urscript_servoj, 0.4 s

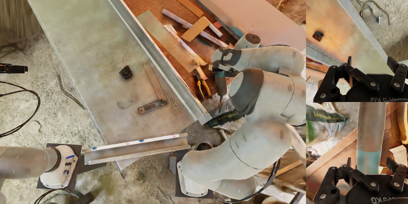R joints -18 29 0 -119 -1 148 -18, 559 -549 22, 0 0 -100, -2 100 0, 87. L joints 1 -62 8 -161 5 126 8, 352 419 380, 47 -1 -88, 4 100 1, 88. Camera 72 -140 955, 28 2 -96, 5 -100 0
servoj([-0.3100, 0.4999, -0.0004, -2.0823, -0.0106, 2.5749, -0.3079]) # right
rq_move(1) # right
servoj([0.0164, -1.0895, 0.1433, -2.8041, 0.0797, 2.1985, 0.1421]) # left
rq_move(0) # left

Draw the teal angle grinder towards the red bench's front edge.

servoj([-0.3082, 0.5365, -0.0016, -2.0730, -0.0118, 2.6059, -0.3054]) # right
